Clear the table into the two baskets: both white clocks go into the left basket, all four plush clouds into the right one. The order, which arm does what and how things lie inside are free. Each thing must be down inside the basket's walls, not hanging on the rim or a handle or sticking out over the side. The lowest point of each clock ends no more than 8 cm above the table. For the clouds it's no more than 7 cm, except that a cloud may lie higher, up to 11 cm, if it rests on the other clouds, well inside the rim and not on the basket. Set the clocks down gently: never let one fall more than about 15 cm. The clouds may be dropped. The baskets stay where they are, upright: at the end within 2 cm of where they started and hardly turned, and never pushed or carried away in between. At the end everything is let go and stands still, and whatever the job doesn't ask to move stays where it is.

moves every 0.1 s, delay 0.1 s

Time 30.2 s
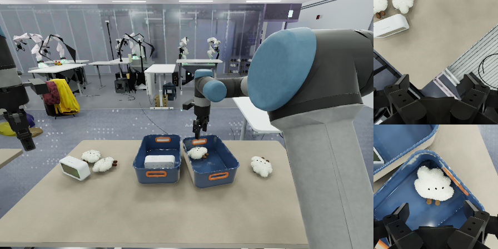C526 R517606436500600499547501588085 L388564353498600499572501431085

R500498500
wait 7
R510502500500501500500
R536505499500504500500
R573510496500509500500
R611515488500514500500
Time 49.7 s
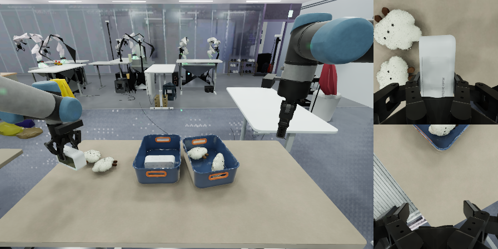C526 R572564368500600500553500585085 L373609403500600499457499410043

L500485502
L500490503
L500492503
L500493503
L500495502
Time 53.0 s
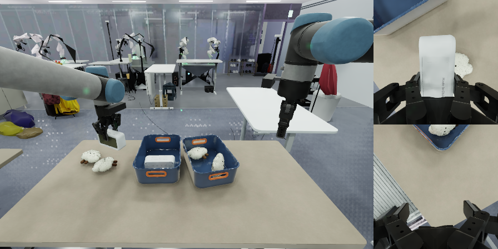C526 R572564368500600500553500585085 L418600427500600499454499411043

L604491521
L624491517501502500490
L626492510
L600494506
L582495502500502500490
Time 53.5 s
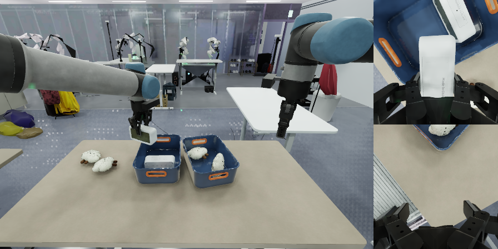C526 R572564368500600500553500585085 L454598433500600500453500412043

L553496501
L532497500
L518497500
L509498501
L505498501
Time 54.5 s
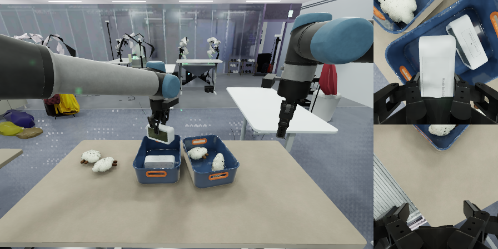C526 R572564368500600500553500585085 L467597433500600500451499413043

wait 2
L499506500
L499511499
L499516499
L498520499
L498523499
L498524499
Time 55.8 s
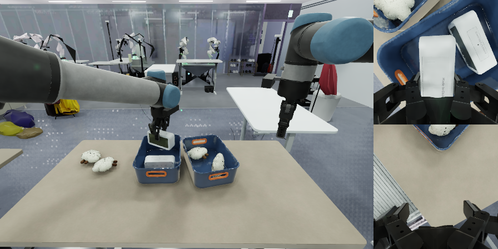C526 R572564368500600500553500585085 L467607433500600500451500413043

L498525499
L499525499
L499525499
L499525499
L498525499
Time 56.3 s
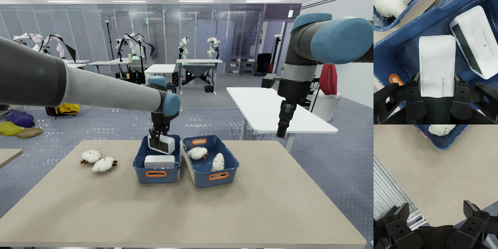C526 R572564368500600500553500585085 L467613433500600500451500413043

L498525498
L498525498
L498525498
L498525499
L499523499
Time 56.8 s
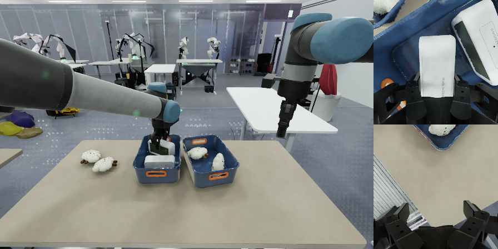C526 R572564368500600500553500585085 L467620433500600500451500413043

L499522499
L499516499500499500522
L498511498500499500522
L498507498500499500522
L498504498500500500522
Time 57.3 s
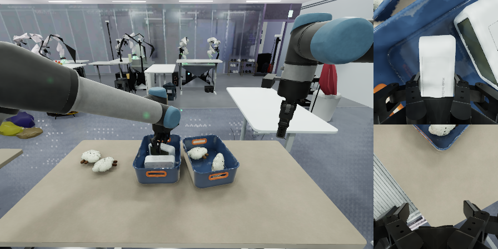C526 R572564368500600500553500585085 L467624433500600500452500412045

L498497498500500500520
L498490499
L499476499
L499462499
L499454500500500500520
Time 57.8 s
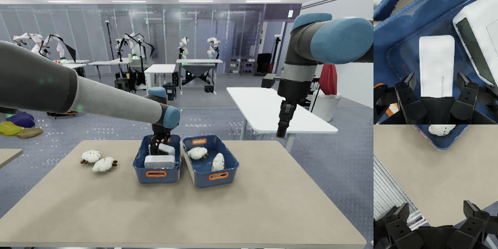C526 R572564368500600500553500585085 L467622432500600500452500412065

L500451500500500500520
L500461500500500500520
L500472501500500500520
L500482501500500500512
L500489501
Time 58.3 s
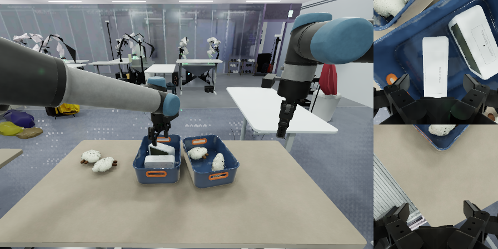C526 R572564368500600500553500585085 L467612432499600499452499412085

L500492501
L500494501
L500495501
L500496501
L500498500
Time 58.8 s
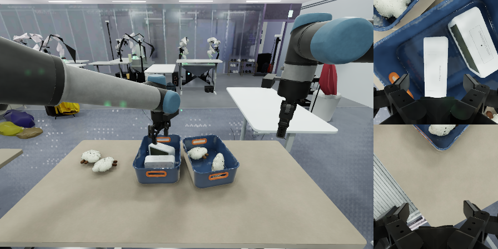C526 R572564368500600500553500585085 L467610432499600499452499412085

hold
hold
hold
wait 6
L480502503
L432505509500498500500
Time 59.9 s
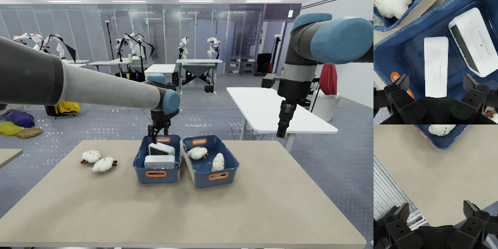C526 R572564368500600500553500585085 L467610432500600500452499412085

L367508510500495500500
L376507509500495500500
L331509498501493500500
L369507495501495500500
L341509480501494500500
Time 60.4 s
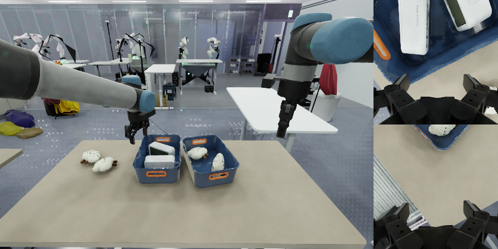C526 R572564368500600500553500585085 L430612435500600500456499410085

L380507481500495500500
L368508470500495500500
L387507469500495500500
L416505475500497500500
L446503482
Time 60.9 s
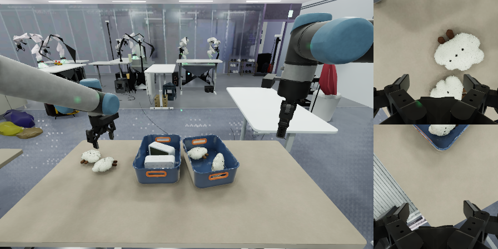C526 R572564368500600500553500585085 L392615428500600500461500408085

L471502490
L486500495
L494500498
L497499499
hold
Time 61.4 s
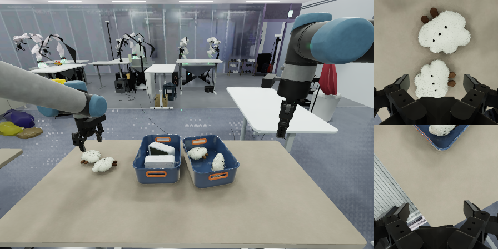C526 R572564368500600500553500585085 L385615426500600500462500408085

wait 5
L501505500
L500511500
L500516499500501500500
L500520498
L500523498500502500500
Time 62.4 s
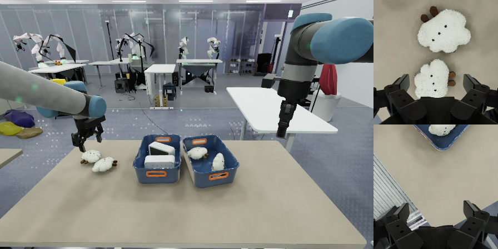C526 R572564368500600500553500585085 L385617426500600500461500408085

L500524498
L500525498
L499525498499502500500
L499525498
L500525498
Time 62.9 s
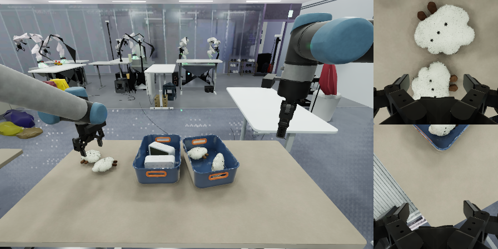C526 R572564368500600500553500585085 L384623425500600500460500408085

L500525498
L500526498
L500526498
L500526499
L500524499
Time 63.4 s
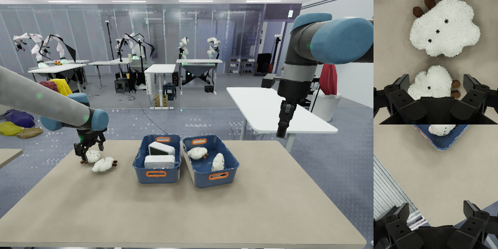C526 R572564368500600500553500585085 L384630425500600500459500409085

L500522499
L500516499500500500460
L500512499500500500460
L500508499500500500460
L500505499
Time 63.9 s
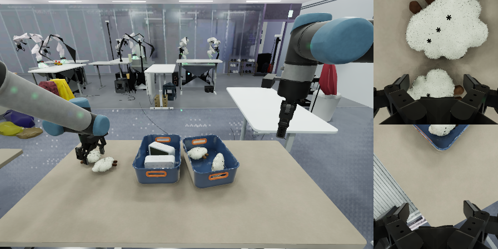C526 R572564368500600500553500585085 L384634425500600501459501409075

L500504498499500500460
L500503498499500500470
L500493499499500500475
L500482499499500500475
L504462498499500500475
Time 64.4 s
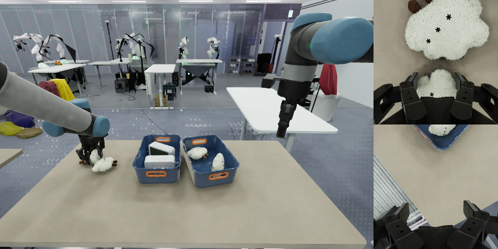C526 R572564368500600500553500585085 L384634425500600500459500409056

L508443499
L521432498
L533428496
L542433495
L548440494
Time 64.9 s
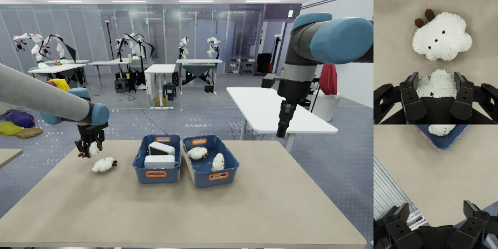C526 R572564368500600500553500585085 L389619423500600498459498409056

L538456495
L527469497
L516480499
L509486501
L505490502
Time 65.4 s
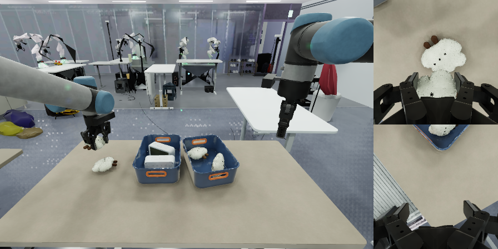C526 R572564368500600500553500585085 L398610421500600498459498409056

L503492502
L501495502
L500497502
hold
hold
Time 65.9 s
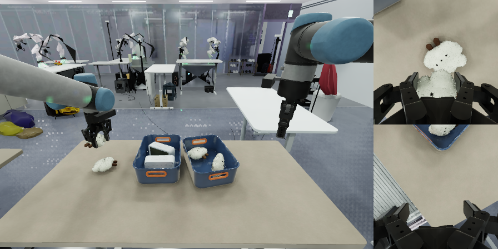C526 R572564368500600500553500585085 L399607422500600500459500409056

L499502500
L499502499
L499503499
L499502499
L499502499
L499502499
L499502499
L499502499
L500502499
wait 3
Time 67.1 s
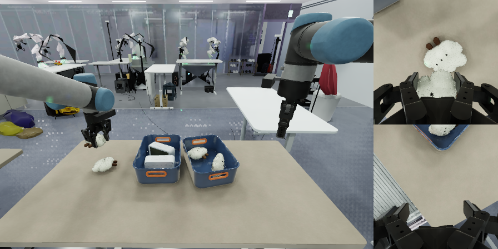C526 R572564368500600500553500585085 L399608422500600499459499409055

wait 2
L513499503501503500490
L548498509501512500490
L601496514501524500490
L661494514500538500490
L643494510500533500490
L610495505500525500490
L640495493500531500490
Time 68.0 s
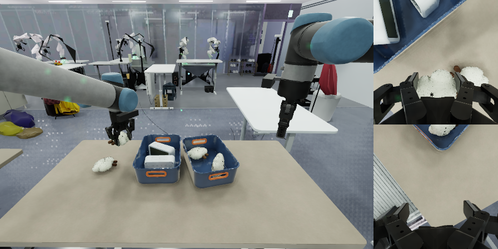C526 R572564368500600500553500585085 L432607425500600499436499423055

L607496492500524500490
L658496475500536500490
L626496477501529500490
L662496456501537500490
L625497462501528499490
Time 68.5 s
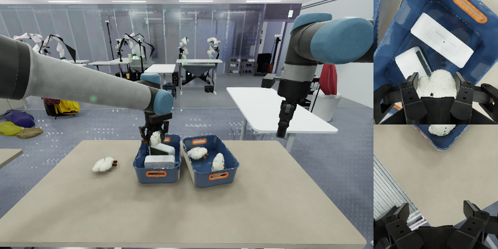C526 R572564368500600500553500585085 L471607420500600500416499446055

L645497444500533499490
L609498455500525500490
L613498445500527500490
L594498450500522500490
L569498462500517500490
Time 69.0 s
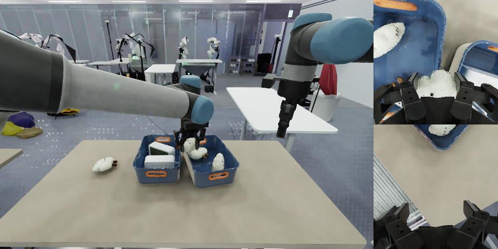C526 R572564368500600500553500585085 L508607405500600500404499473055

L545498475500511500490
L525498486500506500490
L513498494
L507498497
L504497499
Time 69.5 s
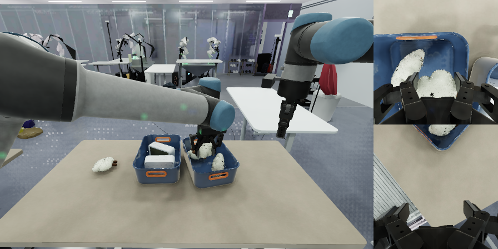C526 R572564368500600500553500585085 L518607398499600499402499482055

L502497500
L501498501
hold
hold
hold
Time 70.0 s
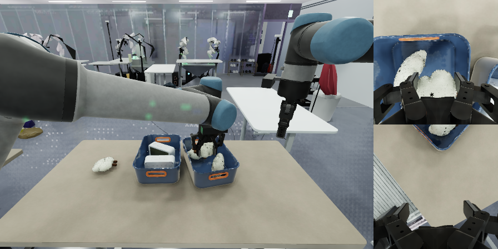C526 R572564368500600500553500585085 L519606398500600500402500482055

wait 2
L499499500500500500530
L499498500500500500530
L499498500500500500530
L499498500500500500530
L499498500500500500528
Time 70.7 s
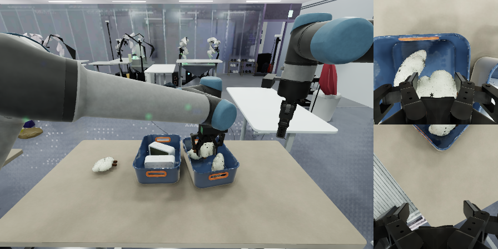C526 R572564368500600500553500585085 L519606398499600500402499482072

L500497500500500499513
L500497500
L500497500
hold
hold
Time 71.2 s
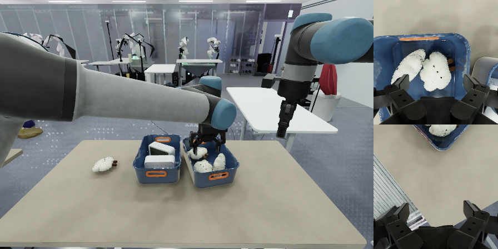C526 R572564368500600500553500585085 L519605398500600500402500482085

hold
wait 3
L491502506
L468503521
L431505541
L388507560500501501500
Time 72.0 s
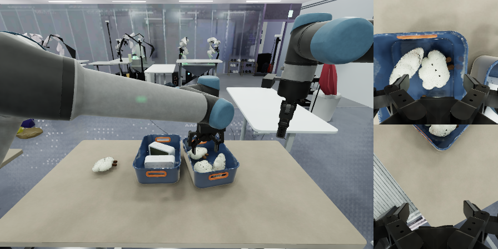C526 R572564368500600500553500585085 L514605401500600500402500482085

L400506552
L368508558
L398506542
L365508545501501500500
L395507532
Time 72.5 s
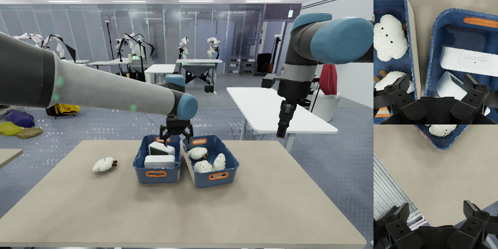C526 R572564368500600500553500585085 L481608418500600499401500483085

L361509532501502500500
L392507522
L364509518
L395507511
L374509505
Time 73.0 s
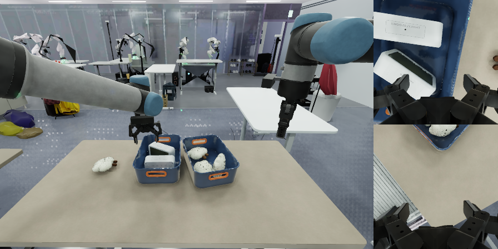C526 R572564368500600500553500585085 L444610426500600500401500485085

L366510498500501500500
L392508496
L398508492
L422506491
L446504492
